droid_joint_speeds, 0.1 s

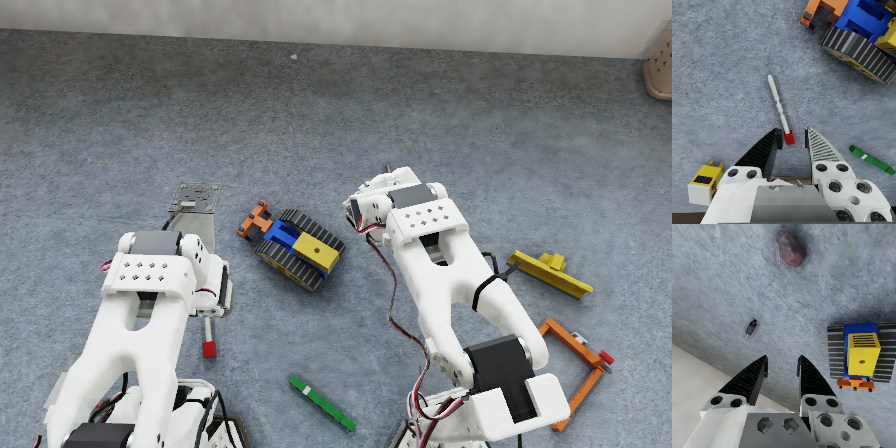R joints -18 -3 24 41 119, 238 -35 66, 44 14 -89, -63 74 -21, 20. L joints -3 -31 49 72 -88, 126 109 56, 0 0 -100, 0 -100 0, 20. Camera -2 0 553, 41 -1 -91, 3 -100 3

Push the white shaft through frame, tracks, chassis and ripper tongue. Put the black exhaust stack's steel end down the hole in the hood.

[0.07, -0.06, 0.20, -0.22, -1.62, 0.83, -0.13, -0.48, 1.02, -0.53, 0.50, 0.82]
